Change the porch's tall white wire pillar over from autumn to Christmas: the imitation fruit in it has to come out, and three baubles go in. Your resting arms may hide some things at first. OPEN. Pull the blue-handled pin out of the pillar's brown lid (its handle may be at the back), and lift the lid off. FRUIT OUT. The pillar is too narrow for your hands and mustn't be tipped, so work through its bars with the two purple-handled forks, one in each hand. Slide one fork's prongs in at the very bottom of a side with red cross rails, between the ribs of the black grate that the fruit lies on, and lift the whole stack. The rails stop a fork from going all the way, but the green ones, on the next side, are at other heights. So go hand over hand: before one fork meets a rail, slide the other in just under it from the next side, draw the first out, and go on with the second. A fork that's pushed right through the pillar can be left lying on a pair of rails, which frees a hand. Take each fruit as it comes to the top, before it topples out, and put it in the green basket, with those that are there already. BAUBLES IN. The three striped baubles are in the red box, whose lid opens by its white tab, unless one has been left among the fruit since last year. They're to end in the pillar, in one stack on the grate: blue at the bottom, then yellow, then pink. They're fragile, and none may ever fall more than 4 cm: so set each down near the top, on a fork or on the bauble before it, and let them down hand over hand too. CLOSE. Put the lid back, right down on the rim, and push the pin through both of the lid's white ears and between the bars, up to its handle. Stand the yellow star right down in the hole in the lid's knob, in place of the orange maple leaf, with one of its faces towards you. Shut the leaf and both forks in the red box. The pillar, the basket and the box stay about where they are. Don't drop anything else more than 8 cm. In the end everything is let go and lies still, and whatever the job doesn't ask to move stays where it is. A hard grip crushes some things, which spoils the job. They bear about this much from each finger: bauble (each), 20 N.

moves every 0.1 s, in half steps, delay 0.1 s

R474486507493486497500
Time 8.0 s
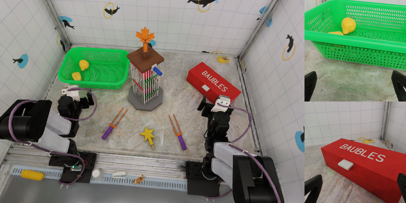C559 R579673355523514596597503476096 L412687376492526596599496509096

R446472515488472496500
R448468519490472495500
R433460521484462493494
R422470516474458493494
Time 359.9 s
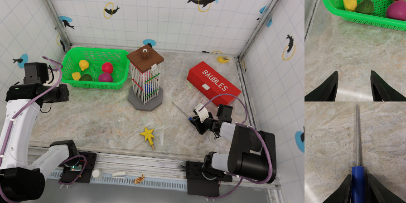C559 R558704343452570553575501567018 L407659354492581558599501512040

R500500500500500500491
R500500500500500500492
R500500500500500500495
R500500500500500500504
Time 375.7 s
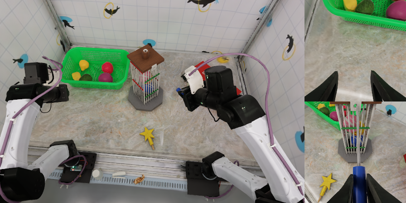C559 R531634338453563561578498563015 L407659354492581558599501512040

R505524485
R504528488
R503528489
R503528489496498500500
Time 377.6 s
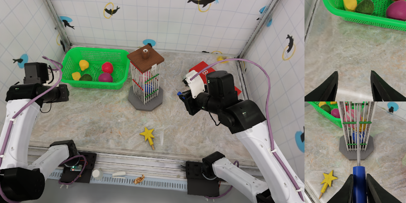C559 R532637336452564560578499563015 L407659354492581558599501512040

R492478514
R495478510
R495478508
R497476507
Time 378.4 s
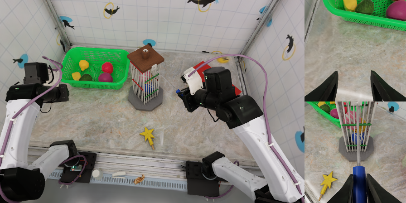C559 R531636338452564560577499563015 L407659354492581558599501512040

hold
hold
hold
hold
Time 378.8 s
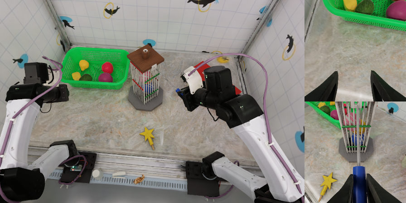C559 R531636339452564560577499563015 L407659354492581558599501512040

hold
R499500503497500499500
R496498505
R494500506
R494504506
R494504506
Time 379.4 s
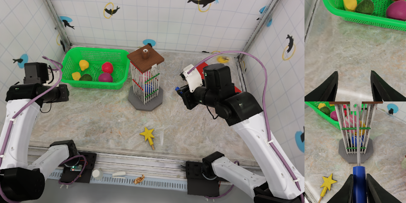C559 R530635340452564560577499563015 L407659354492581558599501512040

R493500507497498499500
R491498508
R490498511
R490498511497498499500
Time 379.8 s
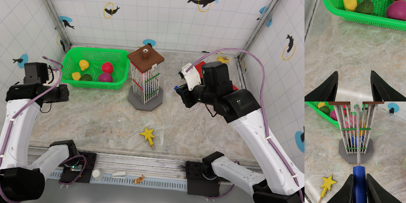C559 R529635342452565559577500563015 L407659354492581558599501512040

R489498512
R491498508
R491498508497498499500
R489496509
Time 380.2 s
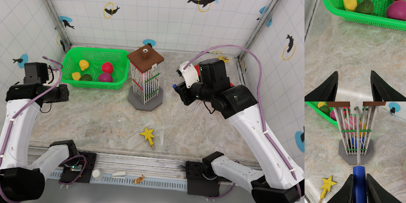C559 R528635343452566558577500564015 L407659354492581558599501512040

R491498508
R495500503
hold
hold
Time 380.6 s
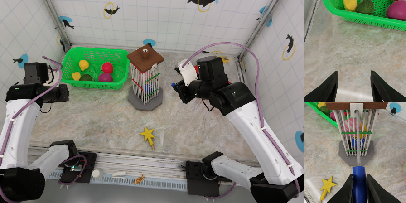C559 R527634345452567557577500564015 L407659354492581558599501512040

hold
R490496511501502502500
R482494523504504502500
R475494532
R473494536
R473494536
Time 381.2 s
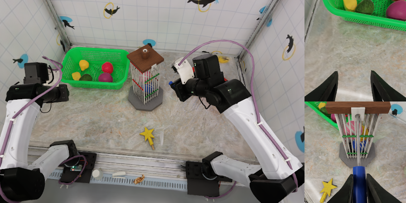C559 R524635347452567557576500565015 L407659354492581558599501512040

R475494535
R475496535
R474496533
R474496530
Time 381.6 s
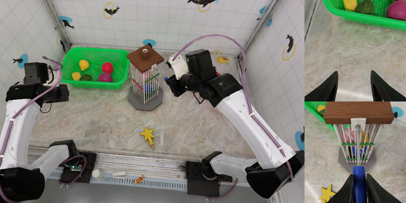C559 R520635352452566557576499565015 L407659354492581558599501512040

R476498529
R480498524499502503500
R482498523
R484498520
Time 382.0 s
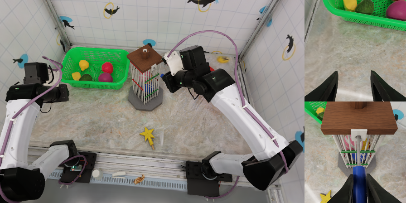C559 R516635356452566558576499564015 L407659354492581558599501512040

R485498517
R485498514
R486498516
R486498516
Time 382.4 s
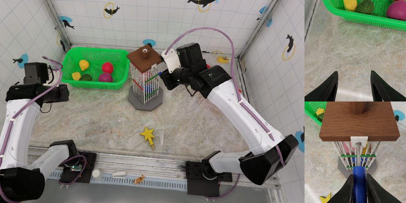C559 R514635359452567557576499565015 L407659354492581558599501512040

R486498516
R486498516
R486500516
R485498517
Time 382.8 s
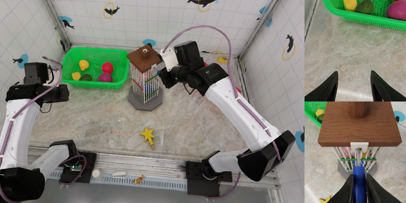C559 R513635361452567557576499565015 L407659354492581558599501512040

R485498517
R485500517
R485500514
R489500512
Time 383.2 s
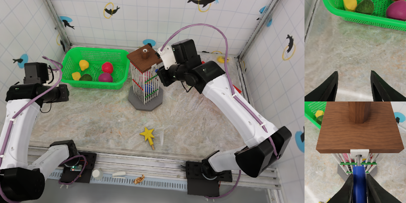C559 R511635363452567557577499564015 L407659354492581558599501512040

R493500507
R493500504
R495500503
R495500503
R495500503
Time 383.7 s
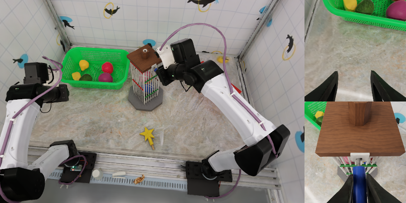C559 R511635363452567557577500564015 L407659354492581558599501512040

R495500503
hold
hold
hold
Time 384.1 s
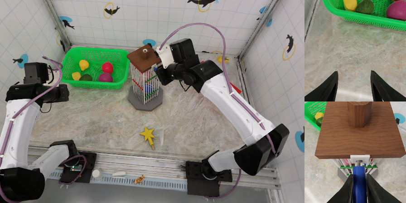C559 R510635364452566558577500564015 L407659354492581558599501512040

hold
R498498504
R495498508500498500500
R493500511
R493500511
R497500507
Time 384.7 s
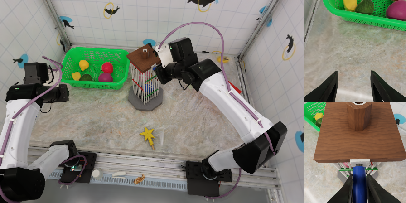C559 R509635365452566558577500564015 L407659354492581558599501512040

hold
hold
hold
R500500500499498498525
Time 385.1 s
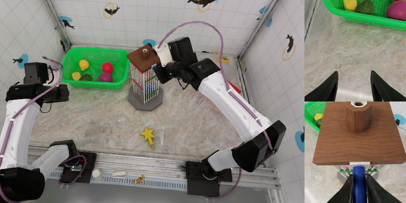C559 R509635366452566558577500564015 L407659354492581558599501512040

R500500500499498498525
R500502500499498498516
R503508498
R502510496
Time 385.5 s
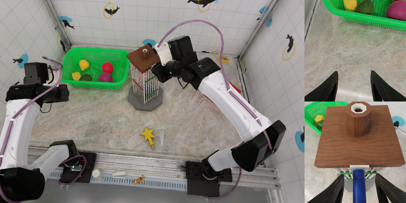C559 R508634366452565559577500564039 L407659354492581558599501512040

R502510496
R513500480491498494500
R526492462485500491500
R542476443480504487500
R556468427476510484500
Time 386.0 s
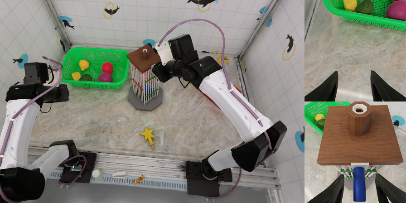C559 R509633365452566558577499564039 L407659354492581558599501512040

R562478411473514479500
R567492399471520476500
R567502399471524476500
R549526398470524479495
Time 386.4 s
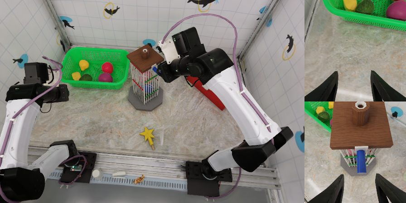C559 R514625356458574552578500562039 L407659354492581558599501512040

R534544403469526481495
R529546425475524483500
R523564436473524484500
R522578444472522482500
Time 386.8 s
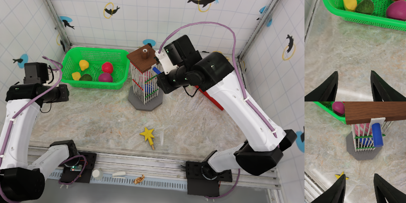C559 R513628344464581546581503558035 L407659354492581558599501512040

R516586443472520482500
R510586441472518482500
R509588447473518484500
R507592451472518482500
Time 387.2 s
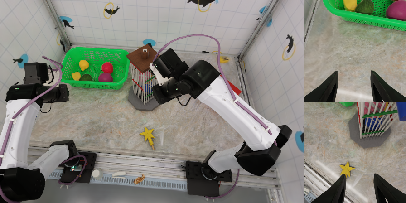C559 R510639337470588536584506555035 L407659354492581558599501512040

R512570466479516485500
R507570470479516485500
R503578467479514485500
R498596459475512483500
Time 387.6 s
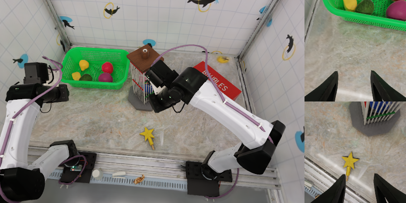C559 R508648332476593528586507550035 L407659354492581558599501512040

R500578467479512485500
R500574469477512486500
R498576466476512489500
R496592455472512485500
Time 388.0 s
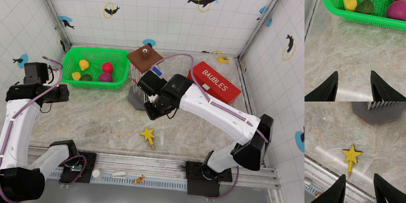C559 R506659328482596520588507547035 L407659354492581558599501512040

R502578461476510484500
R502576461474512485500
R502578458474512485500
R504588453471512483500
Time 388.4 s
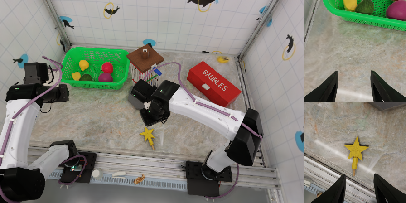C559 R503668325486598512589507545035 L407659354492581558599501512040

R507578455473510484500
R515566460477510482500
R523556465481508481500
R525554465480506479500
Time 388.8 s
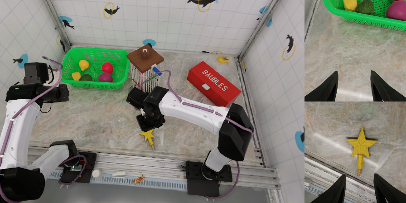C559 R500679321491600501591508541035 L407659354492581558599501512040

R530552465482506478500
R531546466483506480500
R531538466486504481500
R532534468486504481500
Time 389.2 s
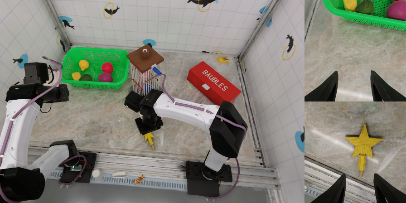C559 R500684319494600497591507540035 L407659354492581558599501512040

R533534470486504481500
R535536469486504481500
R536534468486504481500
R536528470488504481500
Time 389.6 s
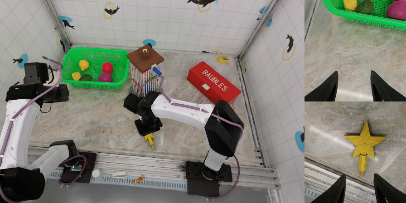C559 R500687318496600494591506540035 L407659354492581558599501512040

R535522473489504483500
R533518474489506483500
R535518476489506483500
R536518475489504483500
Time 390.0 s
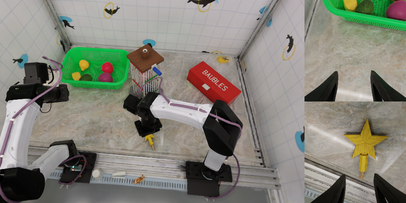C559 R500688318497600493591506540035 L407659354492581558599501512040

R536516475490504485500
R533512477490504485500
R526508481493502488500
R520502487495502492500
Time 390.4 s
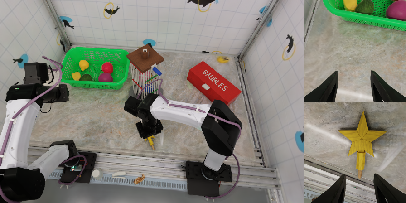C559 R502690316500600491592503539035 L407659354492581558599501512040

R515500490496500493500
R512500493
R505498497
hold
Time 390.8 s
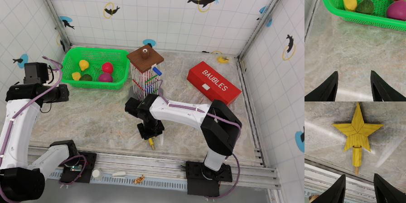C559 R504690315503599489592501538035 L407659354492581558599501512040

hold
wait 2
R487522506503502505500
R478540509505504508500
R471552511506504510500
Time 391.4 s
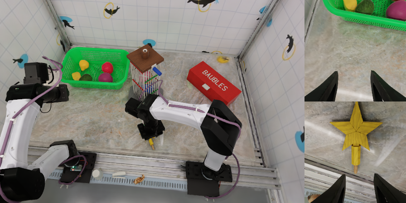C559 R504691314504599489593500538035 L407659354492581558599501512040

R468552513507504512500
R471542514507502512500
R475536513506502510500
R477526512506500510500
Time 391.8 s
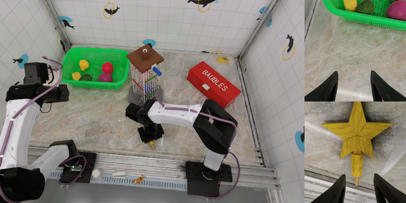C559 R504698313505599488593500537035 L407659354492581558599501512040

R481522512505500508500
R485518510504500507500
R488520507
R492522505502500503500
